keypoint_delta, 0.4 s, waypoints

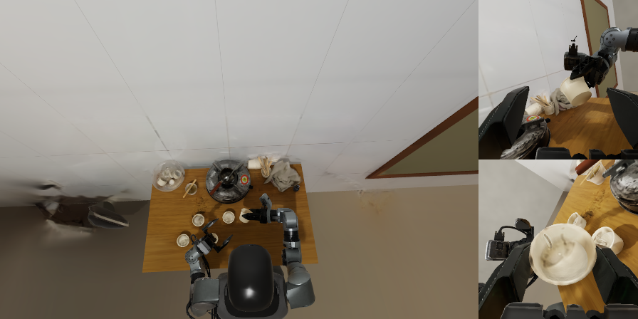R 22 1008 211, -97 23 10, 25 86 45, 52. L -70 986 148, 75 -34 56, 65 24 -72, 81. Camera 1166, -1 91 42, 100 1 0

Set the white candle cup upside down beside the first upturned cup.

R477500494510464504476430468 L508499505500486489495481495
